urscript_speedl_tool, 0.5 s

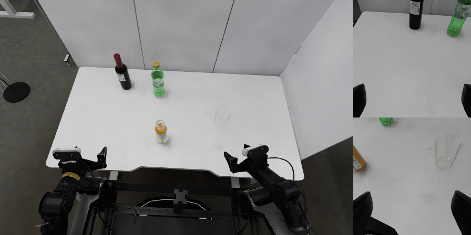R 236 727 237, -38 56 74, 92 13 37, 83. L -298 700 230, 4 53 85, 100 -5 -2, 99. Camera 940, 1 89 46, 100 -2 0

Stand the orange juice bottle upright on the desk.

speedl(in_tool([0.013, -0.147, 0.193, 0.43, 0.08, -0.41]), a=5) # right
rq_move(44) # right
speedl(in_tool([0.000, 0.000, 0.000, 0.00, 0.00, 0.00]), a=5) # left
rq_move(0) # left
